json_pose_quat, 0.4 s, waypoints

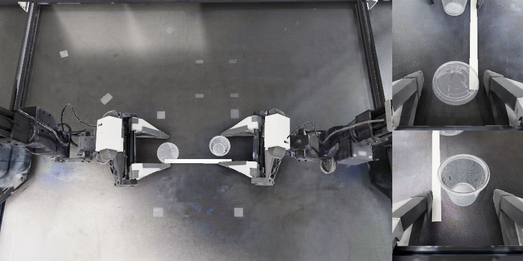R 29 -60 12, 7 90 -43, 100 -7 1, 58. L 23 73 17, 6 -89 -45, -100 -6 0, 59. Camera -125 -7 691, 28 2 -96, 1 -100 -1
{"right": {"position": [0.029, -0.060, 0.012], "rotation": [0.362, -0.617, -0.576, -0.395], "gripper": 0.058}, "left": {"position": [0.023, 0.073, 0.017], "rotation": [0.360, 0.620, -0.582, 0.383], "gripper": 0.059}}

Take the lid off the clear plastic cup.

{"right": {"position": [0.027, -0.077, 0.044], "rotation": [0.364, -0.615, -0.578, -0.394], "gripper": 0.060}, "left": {"position": [0.022, 0.093, 0.047], "rotation": [0.359, 0.619, -0.584, 0.383], "gripper": 0.060}}
